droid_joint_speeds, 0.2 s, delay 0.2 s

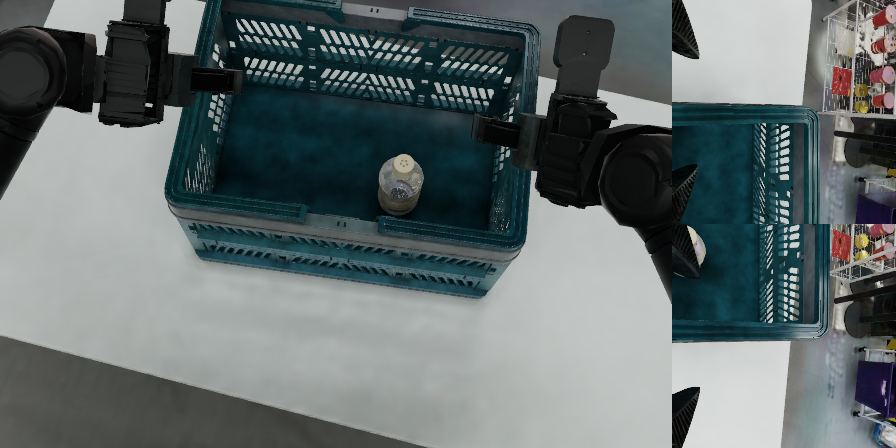R joints -68 -38 68 -73 -107 50 -43, 646 -201 276, 54 6 -84, 11 -99 0, 90. L joints -49 27 -27 -79 98 65 69, 621 227 275, 53 6 -85, 10 -99 0, 90. Camera 168 -75 1153, 32 8 -94, 25 -97 0

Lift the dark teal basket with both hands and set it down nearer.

[0.05, 0.07, 0.05, 0.10, 0.12, -0.08, 0.12, 0.29, 0.02, -0.01, -0.07, 0.09, -0.16, -0.07, -0.20, 0.29]
